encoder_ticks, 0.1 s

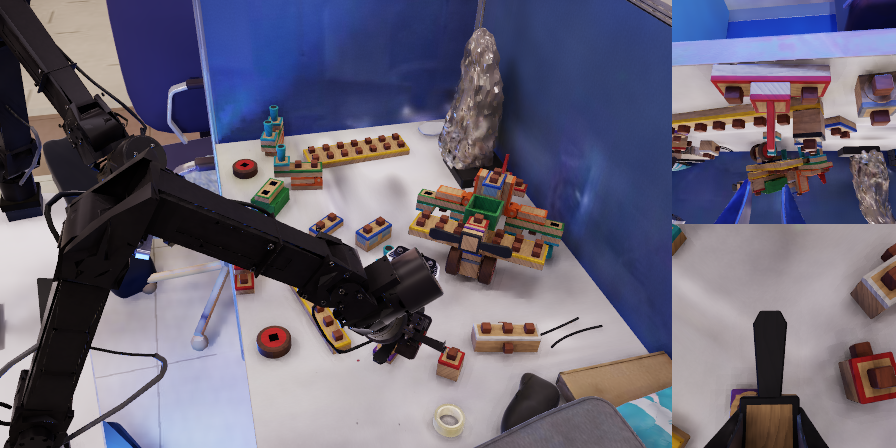R joints -10 114 79 -23 -24 -34, 484 -307 64, 51 33 -80, 53 -85 -1, 31. L joints -58 102 64 -14 -33 148, 292 -30 102, 68 -20 -70, 28 96 0, 19. Camera 161 -819 740, 31 71 -63, 92 -40 0
1935,3349,2949,1784,1779,1660,31,1387,3206,2778,1884,1667,3734,19

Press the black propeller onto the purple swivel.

1948,3338,2917,1819,1795,1681,0,1387,3206,2778,1884,1667,3734,20
